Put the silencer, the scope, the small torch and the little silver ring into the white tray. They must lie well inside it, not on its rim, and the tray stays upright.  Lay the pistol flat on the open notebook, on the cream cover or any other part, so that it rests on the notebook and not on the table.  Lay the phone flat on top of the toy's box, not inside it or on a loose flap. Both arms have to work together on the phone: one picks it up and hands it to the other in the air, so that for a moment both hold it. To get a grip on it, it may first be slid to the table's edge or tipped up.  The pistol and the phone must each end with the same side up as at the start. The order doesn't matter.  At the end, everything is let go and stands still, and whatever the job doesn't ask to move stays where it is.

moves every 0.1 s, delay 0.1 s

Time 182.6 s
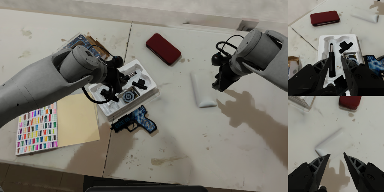C569 R567688335485598509550500587047e608589264 L485689340544586525548501413033e401609270

L557497457503536503500e521491523
L551500448503540505500e523487525
L536505442503542508500e524484524
L518508443502542511500e524483522
L501510450502538514500e524482520
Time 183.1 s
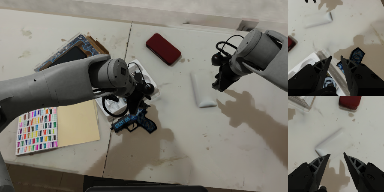C569 R567688335485598509550500587047e608589264 L507690313544590497481506402033e411604281

L490510462502532514500e521483516
L487507473501525512500e517487512
L490504486501515508500e511492507
L496501495501506503500e505496503
hold
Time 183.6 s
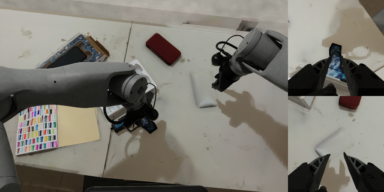C569 R567688335485598509550500587047e608589264 L502694298521596484440500420033e419598287

hold
hold
hold
L502500500500502500533
L503500500500504500533
L503500500500504501519
